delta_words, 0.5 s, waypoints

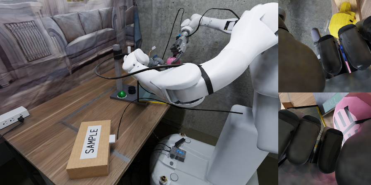R 235 332 1025, -65 75 8, 20 7 98, 75, tips -53 -119 236, -53 -213 236, -13 -140 136, 7 -140 130, 21 -146 122. L 175 349 769, 56 82 -12, 1 15 99, 47, tips -64 142 221, -64 199 221, -25 149 130, -6 151 126, 10 156 118. Camera 546, 0 51 86, 100 0 0

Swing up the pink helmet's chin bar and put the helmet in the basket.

R right 10 down 56 away 27 tipaway 3 cw 1 tipright 3 close 43t500500500i500500500 L right 37 down 23 away 27 tipaway 9 cw 4 tipleft 16 open 3t500500500i500500500
